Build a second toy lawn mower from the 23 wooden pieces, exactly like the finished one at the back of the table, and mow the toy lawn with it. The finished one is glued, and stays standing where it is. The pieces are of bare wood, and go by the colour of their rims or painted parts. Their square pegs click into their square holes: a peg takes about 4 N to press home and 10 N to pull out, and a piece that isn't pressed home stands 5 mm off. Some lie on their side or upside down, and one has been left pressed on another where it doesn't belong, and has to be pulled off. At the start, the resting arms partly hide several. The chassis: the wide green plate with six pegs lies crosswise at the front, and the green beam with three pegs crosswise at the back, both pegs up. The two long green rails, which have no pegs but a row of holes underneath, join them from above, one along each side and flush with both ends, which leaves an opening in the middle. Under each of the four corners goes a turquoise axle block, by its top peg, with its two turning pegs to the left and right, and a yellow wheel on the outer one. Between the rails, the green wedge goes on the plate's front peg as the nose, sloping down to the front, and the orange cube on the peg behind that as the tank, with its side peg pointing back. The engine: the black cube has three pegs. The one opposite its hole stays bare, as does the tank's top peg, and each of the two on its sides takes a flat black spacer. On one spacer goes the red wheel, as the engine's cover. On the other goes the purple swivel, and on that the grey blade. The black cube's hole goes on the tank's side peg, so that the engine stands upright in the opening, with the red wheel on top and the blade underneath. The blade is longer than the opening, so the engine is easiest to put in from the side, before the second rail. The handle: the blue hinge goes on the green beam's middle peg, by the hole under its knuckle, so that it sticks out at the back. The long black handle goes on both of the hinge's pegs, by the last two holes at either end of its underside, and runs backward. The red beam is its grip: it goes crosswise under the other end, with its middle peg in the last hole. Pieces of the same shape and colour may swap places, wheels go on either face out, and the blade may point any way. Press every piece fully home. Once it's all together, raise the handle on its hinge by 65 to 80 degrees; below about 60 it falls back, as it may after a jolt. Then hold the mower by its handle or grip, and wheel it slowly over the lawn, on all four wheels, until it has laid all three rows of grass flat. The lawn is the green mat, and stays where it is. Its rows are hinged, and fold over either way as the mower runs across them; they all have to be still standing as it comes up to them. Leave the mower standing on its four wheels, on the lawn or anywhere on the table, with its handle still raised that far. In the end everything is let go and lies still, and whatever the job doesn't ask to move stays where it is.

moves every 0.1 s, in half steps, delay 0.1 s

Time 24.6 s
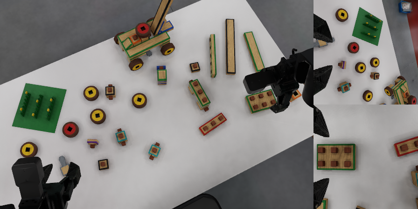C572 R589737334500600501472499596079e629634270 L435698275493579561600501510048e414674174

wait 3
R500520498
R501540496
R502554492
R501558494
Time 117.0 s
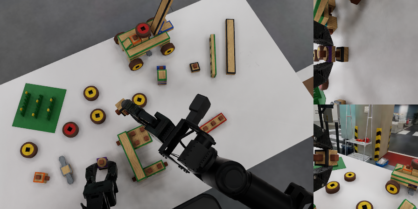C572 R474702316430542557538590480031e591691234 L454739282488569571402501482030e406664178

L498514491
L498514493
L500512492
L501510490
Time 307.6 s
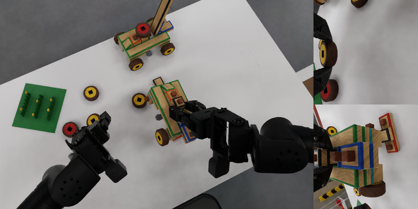C572 R507711315450568553414468459031e622655264 L446734311488585552430529435051e412662204

R399536387503470495490 L493486422485438445490
R402532392503470495490 L496490418486438443490
R407532397503472495490 L494490420485438445490
R421526414505478497490e436560485 L494494420485438445490
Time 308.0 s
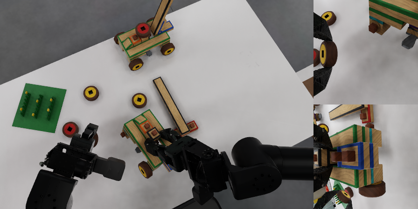C572 R489719294444570545422475442031e611669263 L445732294504592539480539410051e410666191

R431522422502482499490e442550483 L495492424485438445490e504524420
R460512455500490498490 L498494429485438445490e511526424
R482502481 L502496435485438445490
R495496503 L506496452486440449490
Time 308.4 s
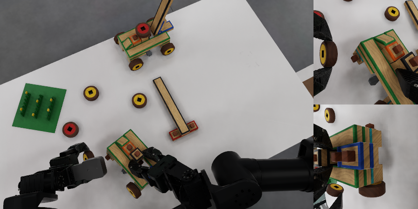C572 R481722285442570541427477436031e604675261 L446731280525590534535524410051e412671178

R496496501 L513496466486442451490
R496496499 L531500500491458463490
R496496499 L541506527494472476490
R498498500 L531504524497486487490
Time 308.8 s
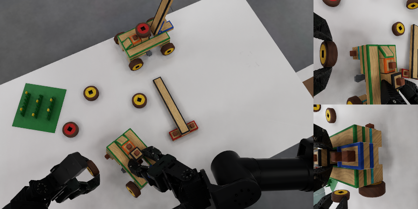C572 R481722285442570541427477436031e603676261 L452732278538585537566504425051e417677173

L510500511
L495498503
L496498501
L498500501
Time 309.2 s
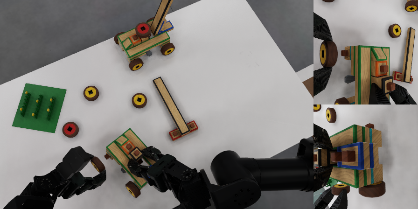C572 R480722285441570541427477436031e603676261 L453732279539584538567502426051e420679175

hold
L506504510502500500490
L516506517502502499490
L520506518
L513502516
L506500510
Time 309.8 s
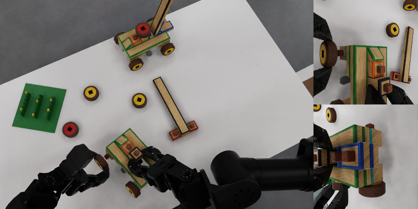C572 R480722285441570541427477436031e603676261 L456733281540583538567502425051e421680177

L501498504
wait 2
L499500504
L499500506502498500490
L500500506
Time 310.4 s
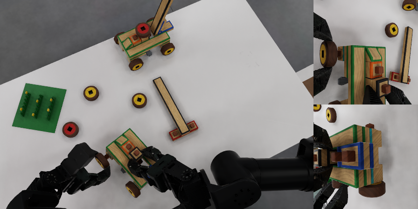C572 R480722285441570541427477436031e603676261 L456733282540583539567503426051e422681178

hold
L503500503
L505502505
L507502506502502499490
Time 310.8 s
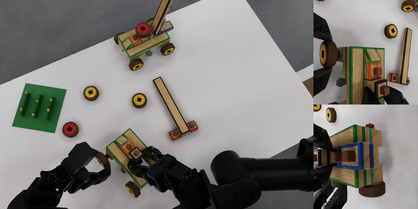C572 R480722285441570541427477436031e603676261 L457733283540583539567503426051e422681178

L507502506
L505504505503504497490
L506502508503504495490
L505504505501504494490
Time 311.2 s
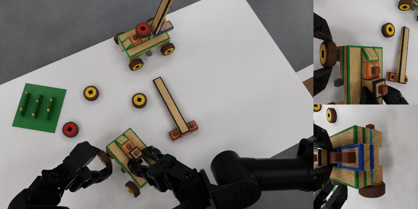C572 R480722285442570542427477436031e603676261 L458734284542581540565503424051e423681178

L509504506503504495490
L510502509503504495490
L512502509503504495490
L512502509501504496490
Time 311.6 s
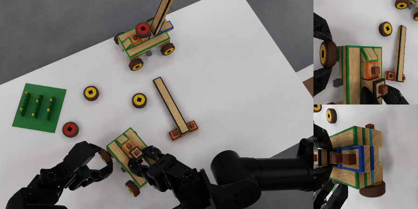C572 R481722285442570542427477436031e603675262 L459735286546579540563503423051e423682178

L512500509
L512500509
R499498496 L514500510
R497498495 L516500510
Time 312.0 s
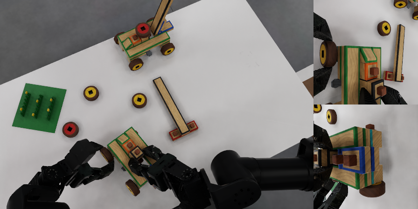C572 R481722286442570542426478436031e603675262 L460735287546579540563502422051e424682180

R496498493 L516500510
R494496490 L518498509
R492496490 L520498509
R490496489 L522498510
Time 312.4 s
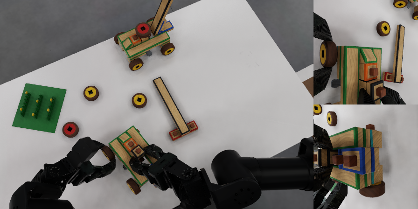C572 R482723287443570543426479437031e603675262 L460736288546580540564502423051e424682181

R491496487 L500500500500500500490
R489494485 L500500500
R489494485 L500498500
R491494487 L502498499
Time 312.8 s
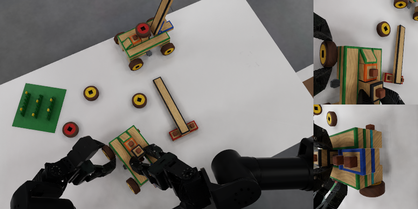C572 R482723287443570543426479437031e603675262 L460736288545580540564502423051e425682181

R491494487 L501498496
R491494487
R493496488 L498496493499498504490
R493496488 L494496490497496505490
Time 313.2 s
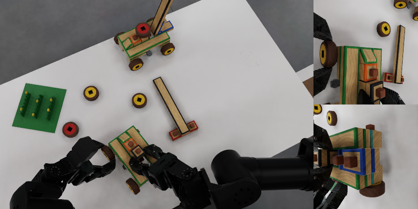C572 R481723286442570543426478436031e603675262 L460735288544580540564502423051e424682181

R494496490 L494494490496494507490
R495498495 L492494490496494507490
R497498497 L492494490496496507490
L492496492497496505490
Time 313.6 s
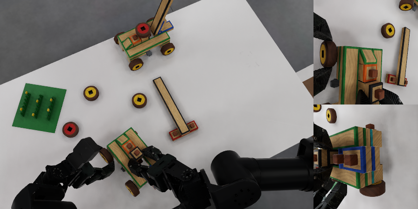C572 R480722285441570541427477436031e603676261 L459734285539583539567503426051e424682181

L495498497
hold
hold
hold
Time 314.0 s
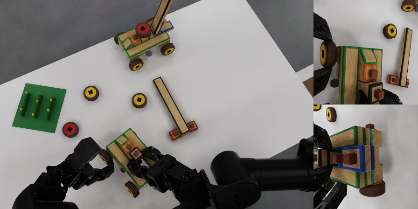C572 R480722285441570541427477436031e603676261 L458734285538584538568503427051e424682182

hold
L496500499500500500518
L498500500500500500518
L498500500500500500515
L500500500500500500507
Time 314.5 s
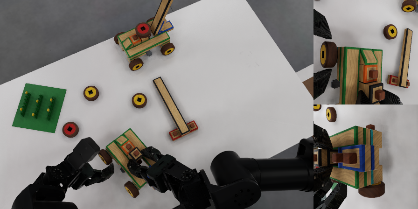C572 R480722285441570541427477436031e603676261 L458734285538584539568503427065e423681181

L495488495
L490478489
L482456481
L476440473
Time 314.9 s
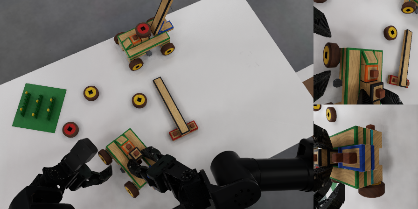C572 R480722285441570541427477436031e603676261 L456730283538584538568503427067e421680180

L484458483
L495484497
L504498499
L504498499
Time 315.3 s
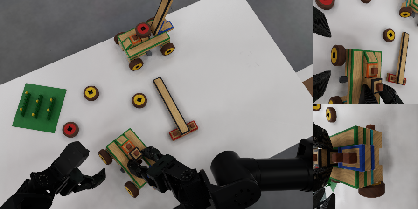C572 R480722285441570541427477436031e603676261 L453725281537584539568503427067e419678176

L504500499
L504500499
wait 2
L475498483502494499500
L448498468507488498500
L415502451509478498500
L403504442509474496500
R469498498500490500490 L391504435511470497500
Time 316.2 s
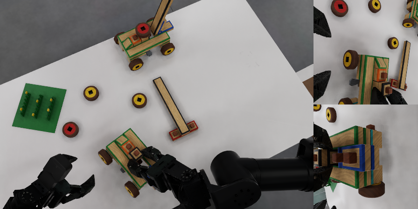C572 R480722285441570541427477436031e601676263 L440724273535580548576506436067e421678163

R437498496502478499490 L384504431511466497500
R402488497504466499490 L382504428512466495500
R387482498505460497490 L382502428514466495500
R374472499507456498490 L384506429511466497500
